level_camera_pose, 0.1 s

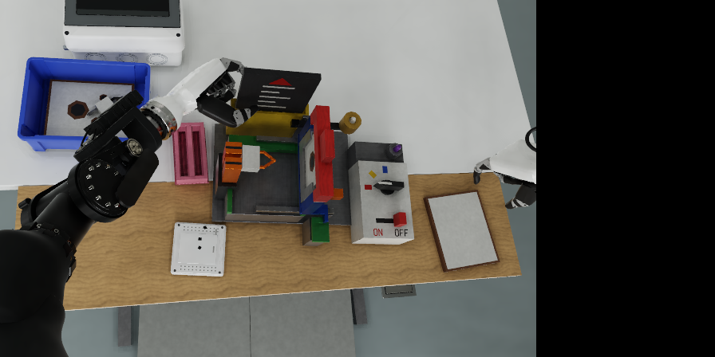R 542 727 223, -27 79 -55, -66 26 71, 60, tips -115 104 153, -126 181 163, -106 114 121, -122 112 104, -143 110 95. L 89 639 334, 100 8 -1, 1 1 100, 28, tips 48 112 187, 51 176 197, 52 125 145, 71 129 131, 93 133 126. Camera 774, 16 94 30, 99 -17 0
R635682306473579445434526571060t500500500i500500500m500500500r500500500l500500500 L522660334600508499501501600028t500500500i500500500m500500500r500500500l500500500

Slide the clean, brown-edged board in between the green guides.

R635683306473579445434526571064t500501500 L520659333600508499501501600064t500493500i499508500
